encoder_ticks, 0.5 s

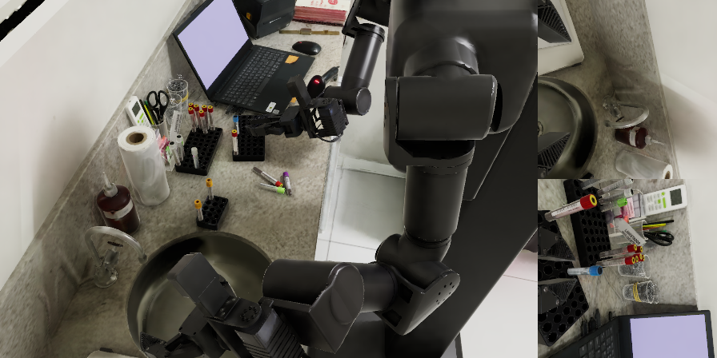R joints -22 -53 91 -105 -49 -36 -71, 375 -226 65, 90 -15 -41, -19 -98 -7, 23. L joints 3 8 47 -130 -31 47 -91, 376 442 241, 76 -31 -58, -38 -92 -1, 103. Camera 145 741 932, 12 -66 -74, -98 -18 0
1793,1446,3085,852,1489,1636,1245,23,2085,2139,2582,567,1693,2585,1007,103

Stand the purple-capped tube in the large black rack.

1824,1398,3023,639,1302,1648,1228,24,2085,2139,2582,567,1693,2585,1007,103
